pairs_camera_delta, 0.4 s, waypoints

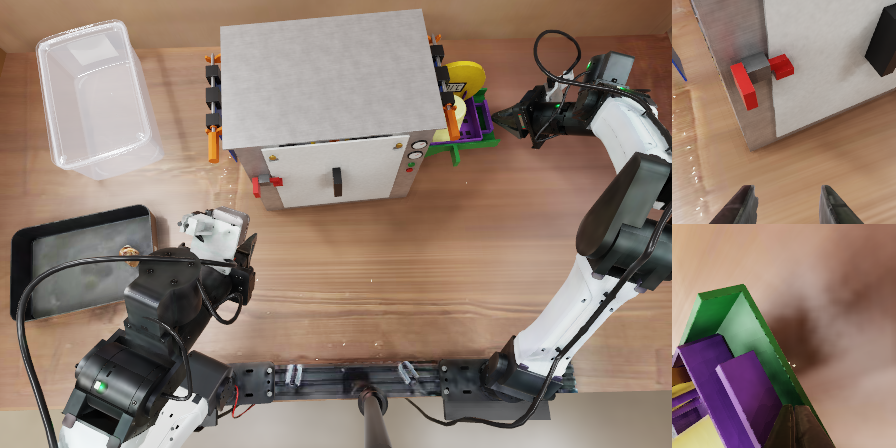R 330 -217 789, -57 -24 78, 52 63 57, 0. L -137 21 573, 27 -56 78, 94 31 -10, 26. Camera 783, -1 -30 -96

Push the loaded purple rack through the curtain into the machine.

R: position x=-6 y=-1 z=-2 rotation rx=+0.5 ry=+0.2 rz=+0.0 | L: position x=+0 y=+0 z=+0 grip=-1
